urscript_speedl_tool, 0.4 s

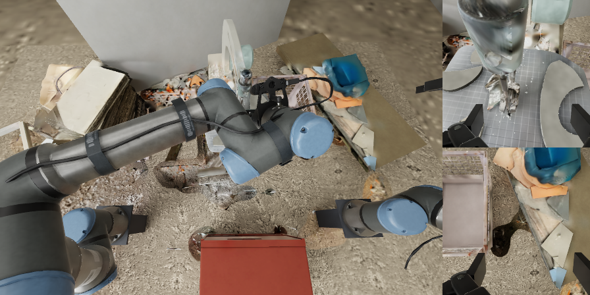R 680 456 392, 1 89 45, 100 -3 3, 87. L 101 494 340, -19 71 68, 96 0 27, 88. Camera 1143, 1 92 38, 100 -1 0

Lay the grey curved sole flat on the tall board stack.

speedl(in_tool([0.000, 0.000, 0.000, 0.00, 0.00, 0.00]), a=5) # right
rq_move(2) # right
speedl(in_tool([-0.012, 0.022, 0.016, 0.07, 0.01, -0.04]), a=5) # left
rq_move(105) # left
